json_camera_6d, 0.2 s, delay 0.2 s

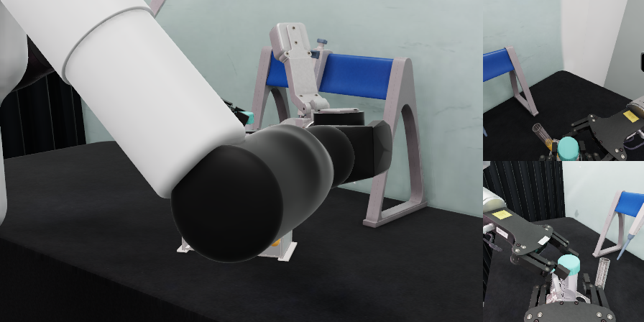R 4 -41 1139, -42 -8 90, 91 -10 41, 48. L -1 -66 1146, 90 42 14, 4 24 -97, 34. Camera 410, 1 -97 -23
{"right": {"position": [0.004, -0.041, 1.139], "rotation": [-0.056, -0.992, -0.114, 0.906, -0.099, 0.411], "gripper": 0.048}, "left": {"position": [-0.001, -0.066, 1.146], "rotation": [0.441, -0.875, -0.200, 0.041, 0.242, -0.969], "gripper": 0.034}}

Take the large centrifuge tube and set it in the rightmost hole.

{"right": {"position": [0.000, -0.042, 1.149], "rotation": [-0.055, -0.993, -0.107, 0.909, -0.094, 0.405], "gripper": 0.016}, "left": {"position": [-0.001, -0.066, 1.146], "rotation": [0.441, -0.875, -0.200, 0.041, 0.242, -0.969], "gripper": 0.024}}
